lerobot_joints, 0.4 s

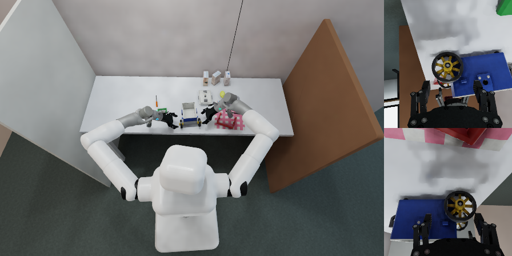R joints 97 40 -119 -66 -124 -4 -63, 511 -129 64, -1 59 -81, -100 -4 -2, 70. L joints -96 42 116 -89 118 -12 35, 483 51 73, 17 -66 -73, 99 9 14, 70. Camera -180 -25 1245, 46 -2 -89, -3 -100 1
{"right_j1.pos": 97.0, "right_j2.pos": 39.6, "right_j3.pos": -118.6, "right_j4.pos": -66.4, "right_j5.pos": -123.7, "right_j6.pos": -4.4, "right_j7.pos": -62.6, "right_grip.pos": 96, "left_j1.pos": -96.0, "left_j2.pos": 42.0, "left_j3.pos": 116.1, "left_j4.pos": -88.6, "left_j5.pos": 118.3, "left_j6.pos": -12.0, "left_j7.pos": 35.0, "left_grip.pos": 97}

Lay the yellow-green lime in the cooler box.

{"right_j1.pos": 99.5, "right_j2.pos": 39.7, "right_j3.pos": -119.8, "right_j4.pos": -66.5, "right_j5.pos": -125.2, "right_j6.pos": -12.5, "right_j7.pos": -56.0, "right_grip.pos": 88, "left_j1.pos": -93.9, "left_j2.pos": 48.0, "left_j3.pos": 113.9, "left_j4.pos": -84.3, "left_j5.pos": 111.2, "left_j6.pos": -6.7, "left_j7.pos": 41.4, "left_grip.pos": 97}
